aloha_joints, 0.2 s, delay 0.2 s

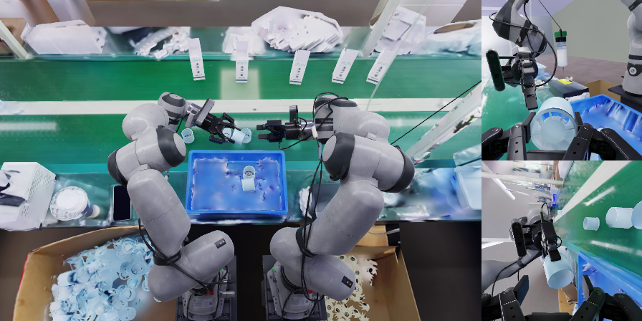R joints -36 31 21 -118 67 99 -59, 548 -54 217, 7 98 -16, 4 -17 -99, 76. L joints 31 49 -25 -91 -42 82 141, 537 41 207, -43 -89 -17, -89 44 -9, 57. Camera -107 46 1220, 46 -2 -89, -2 -100 1
[0.538, 0.847, -0.430, -1.580, -0.735, 1.427, 2.469, 0.64, -0.629, 0.535, 0.375, -2.068, 1.177, 1.733, -1.025, 0.86]

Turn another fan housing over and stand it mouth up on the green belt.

[0.553, 0.968, -0.463, -1.436, -0.806, 1.314, 2.388, 0.19, -0.658, 0.591, 0.403, -2.063, 1.243, 1.666, -1.106, 0.86]
